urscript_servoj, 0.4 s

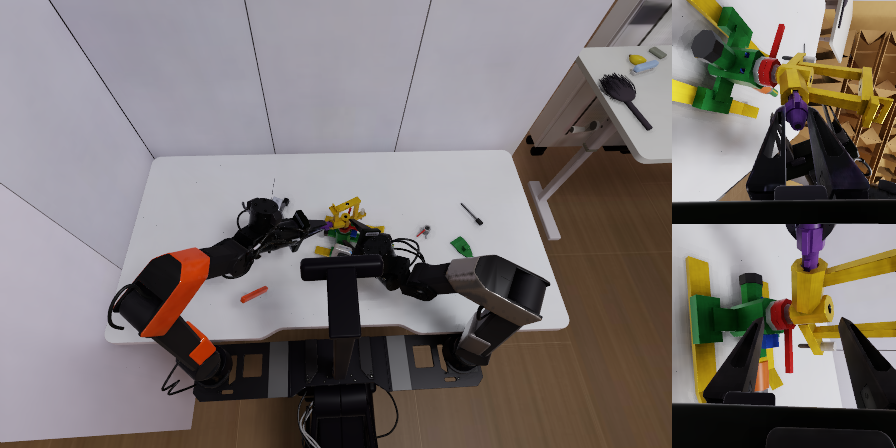R joints 58 94 -36 -35 -28 -50, 276 -39 125, 81 45 -39, 53 -28 80, 60. L joints -39 93 -45 -24 -21 -76, 286 30 145, 41 -81 -42, 18 -38 91, 17. Camera -144 24 921, 49 -3 -87, -5 -100 1
servoj([1.0169, 1.6363, -0.6324, -0.6091, -0.4921, -0.8669]) # right
rq_move(90) # right
servoj([-0.6862, 1.6148, -0.7776, -0.4128, -0.3635, -1.3277]) # left
rq_move(207) # left

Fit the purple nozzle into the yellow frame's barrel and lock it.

rq_move(89) # right
servoj([-0.7062, 1.6517, -0.7949, -0.4309, -0.3409, -1.3401]) # left
rq_move(217) # left
